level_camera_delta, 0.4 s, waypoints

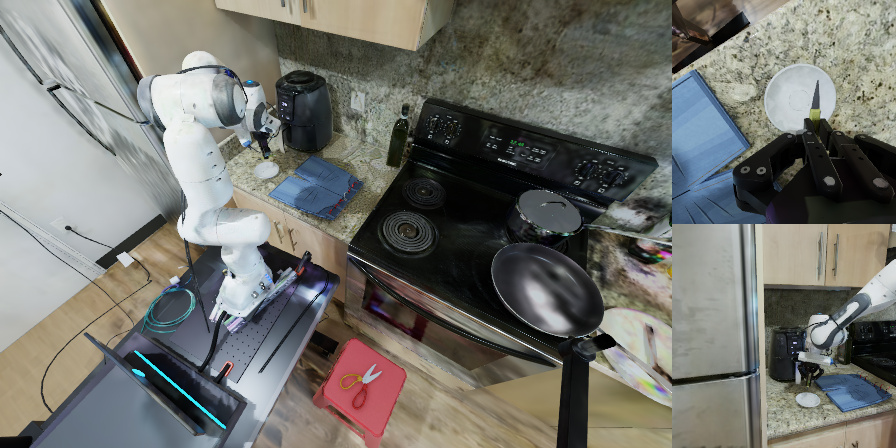R -339 784 1004, -8 99 8, -46 -11 88, 14. Camera 881, -1 80 61, 100 1 0

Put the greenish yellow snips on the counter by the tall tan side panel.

R369516528505443499486
